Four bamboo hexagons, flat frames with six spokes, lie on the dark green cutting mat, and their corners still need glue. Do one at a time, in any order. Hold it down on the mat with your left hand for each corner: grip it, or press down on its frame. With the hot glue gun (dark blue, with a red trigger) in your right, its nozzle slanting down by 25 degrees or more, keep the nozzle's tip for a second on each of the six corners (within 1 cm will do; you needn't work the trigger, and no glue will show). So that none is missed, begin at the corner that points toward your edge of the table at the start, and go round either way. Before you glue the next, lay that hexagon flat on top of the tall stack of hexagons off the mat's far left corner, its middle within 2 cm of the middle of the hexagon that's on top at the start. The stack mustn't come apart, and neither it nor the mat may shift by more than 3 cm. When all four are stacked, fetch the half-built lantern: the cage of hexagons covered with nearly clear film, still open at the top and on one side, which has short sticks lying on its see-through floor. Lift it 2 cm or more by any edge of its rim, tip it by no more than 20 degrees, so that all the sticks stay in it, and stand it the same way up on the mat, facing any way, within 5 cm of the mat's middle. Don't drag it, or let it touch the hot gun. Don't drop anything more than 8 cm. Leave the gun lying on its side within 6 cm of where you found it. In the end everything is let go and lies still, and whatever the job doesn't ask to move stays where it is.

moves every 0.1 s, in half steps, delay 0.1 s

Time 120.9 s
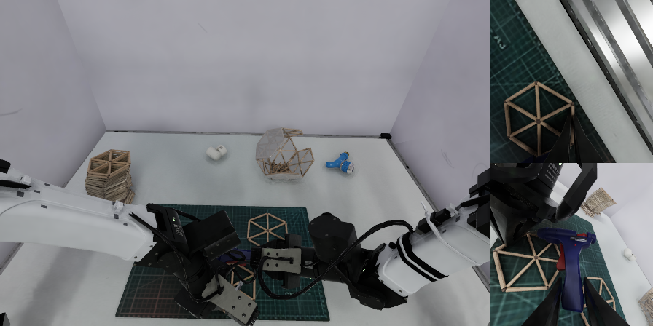C541 R503629328417543534508448585030 L487642305533594488447508415004

L506508502
L506508502
L506508502
L506508502
L506508502
L506508502
L506508502
R505494515 L506508502
R510490528 L506508502
R520480550 L506508502
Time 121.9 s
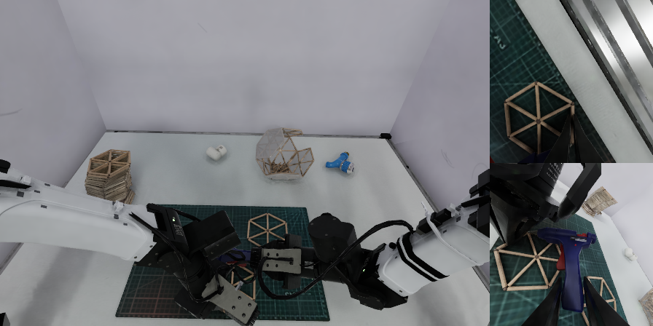C541 R503629328417544534507448585030 L487642305533594488447508415004

R529468567500502500490 L506508502
R541454565502514501490 L506508502
R547442549502524504490 L506508502
R554444523500534503490 L506508502
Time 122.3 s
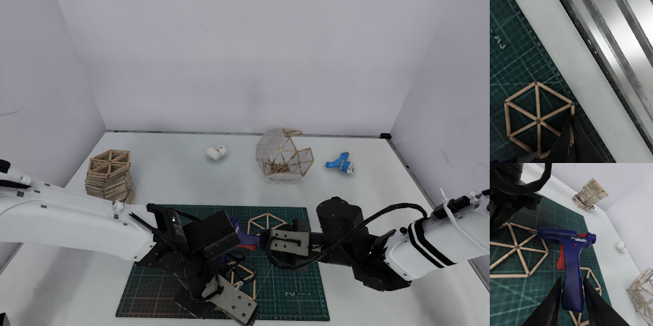C541 R509624337419543540513447584030 L487642305533594488447508415004

R566460512497544500490 L506508502
R576486510493554496490 L506508502
R579504510488560495490 L506508502
R574514509488562495490 L506492502
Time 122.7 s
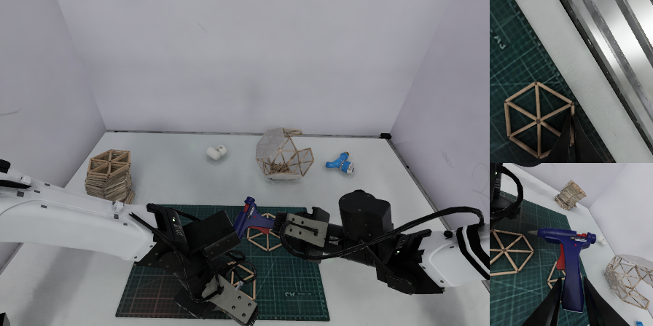C541 R518615338428540556530445578030 L487642305533594488447508415004

R576518513490564496490 L506478502
R579516516491566498490 L503452505
R582516516493568499490 L501426508
R582512516496568499490 L489408519497498497500
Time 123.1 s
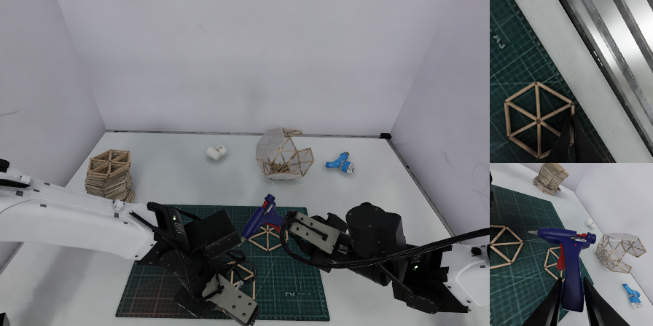C541 R526615338444543571548447570030 L486641304531594487447506415004

R583512514496568499490 L476396527498496496500
R586512514496570499490 L459400538498494493500
R590514512496570499490 L450410542498494493500
R593512512497570497490 L442422542497494495500
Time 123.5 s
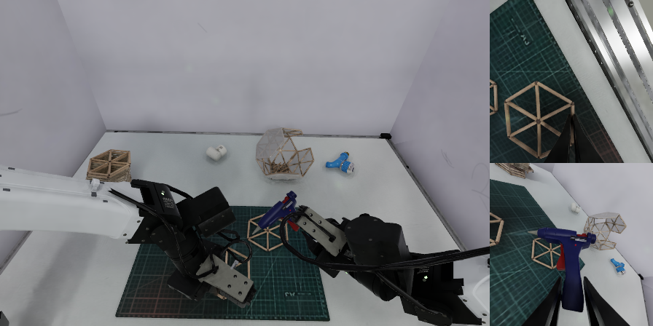C541 R535616338465544583565448556030 L482630310532594489453506412004

R594508510498570499490 L440428541497494495500
R597512510501560498490 L440430541498496493500
R598516509503550500490 L443428541498496493500
R577510509506536500490 L445426542499498492500
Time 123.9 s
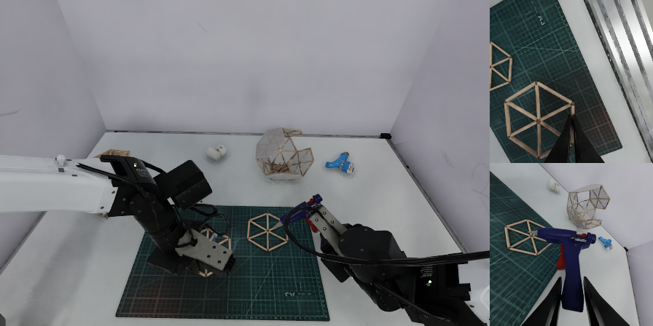C541 R546617338485546588576449540030 L472624318533594490460505409004

R559514506503526497490 L445426542499498492500
R542512507502520494490 L443426541499498492500
R530508508502516494490 L443426538499498492500
R530508508502516494490 L443426538499498492500
